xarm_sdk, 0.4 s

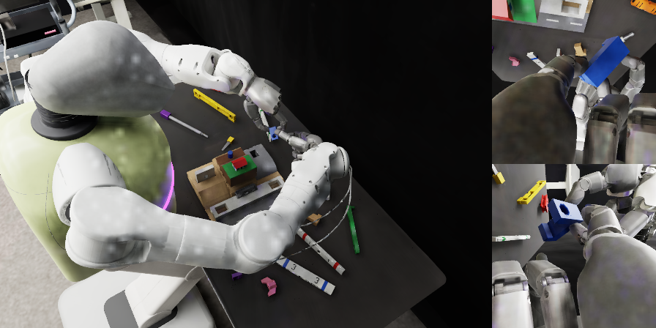R 534 -28 203, -42 86 -28, -71 -12 70, 67, tips -49 -54 204, -47 -131 202, -20 -74 103, 1 -77 96, 20 -84 87. L 516 4 216, 13 -29 -95, 79 -55 28, 21, tips -43 78 197, -42 108 198, -20 74 102, 0 76 96, 18 82 86. Camera 68 -598 1023, 30 52 -80, 86 -50 0
right.set_servo_cartesian([534.2, -27.9, 203.0, 111.7, 41.3, -139.1])
right.set_gripper_position(598)
right.move_thumb(-49.2, -54.0, 203.7)
right.move_index(-46.6, -131.1, 202.2)
right.move_middle(-19.7, -74.3, 102.9)
right.move_ring(0.9, -77.1, 96.3)
right.move_little(20.2, -84.0, 86.6)
left.set_servo_cartesian([515.8, 4.4, 216.2, 163.5, 9.1, 52.7])
left.set_gripper_position(184)
left.move_thumb(-43.2, 78.3, 197.3)
left.move_index(-41.7, 107.8, 197.8)
left.move_middle(-19.6, 73.8, 101.7)
left.move_ring(0.2, 75.8, 96.3)
left.move_little(17.6, 81.9, 86.2)

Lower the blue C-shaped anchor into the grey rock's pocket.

right.set_servo_cartesian([542.2, -41.8, 218.7, 111.8, 41.4, -139.4])
right.set_gripper_position(628)
right.move_thumb(-49.1, -54.3, 203.7)
right.move_index(-46.4, -130.8, 202.2)
left.set_servo_cartesian([515.9, 4.5, 216.3, 163.4, 9.0, 52.8])
left.set_gripper_position(0)
